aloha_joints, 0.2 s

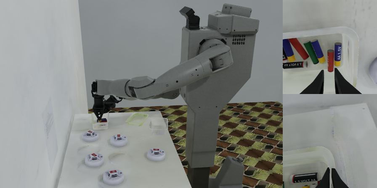R joints -13 -22 25 96 -58 -40 -45, 667 -177 48, 74 -3 -68, -13 -99 -9, 2. L joints 72 15 -91 -66 -26 -41 73, 654 -54 68, 0 0 -100, 9 100 0, 15. Torso joints -170. Base. Camera 575 1752 884, -10 -93 -34, -99 10 0
[1.251, 0.261, -1.592, -1.148, -0.450, -0.716, 1.273, 0.17, -0.229, -0.378, 0.434, 1.678, -1.019, -0.692, -0.789, 0.02, -0.170, 0.000, 0.000, 0.000]

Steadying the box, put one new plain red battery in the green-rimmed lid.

[1.245, 0.258, -1.595, -1.139, -0.469, -0.716, 1.254, 0.17, -0.229, -0.378, 0.434, 1.678, -1.019, -0.692, -0.789, 0.00, -0.170, 0.000, 0.000, 0.000]
